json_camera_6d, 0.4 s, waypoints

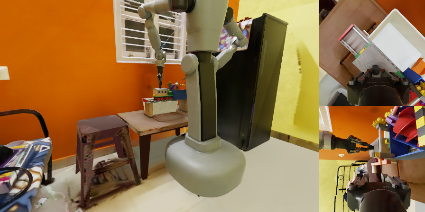R 231 -234 1399, -91 39 -14, 31 86 40, 33. L 9 -190 1440, 1 98 22, 25 -21 94, 20. Camera 450, 1 -97 -25
{"right": {"position": [0.231, -0.234, 1.399], "rotation": [-0.280, -0.321, 0.905, 0.311, 0.861, 0.402], "gripper": 0.033}, "left": {"position": [0.009, -0.190, 1.440], "rotation": [-0.969, -0.041, 0.244, 0.247, -0.215, 0.945], "gripper": 0.020}}

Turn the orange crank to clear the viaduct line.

{"right": {"position": [0.230, -0.234, 1.399], "rotation": [-0.279, -0.319, 0.906, 0.313, 0.862, 0.400], "gripper": 0.034}, "left": {"position": [0.016, -0.189, 1.444], "rotation": [-0.966, -0.055, 0.251, 0.257, -0.214, 0.943], "gripper": 0.000}}
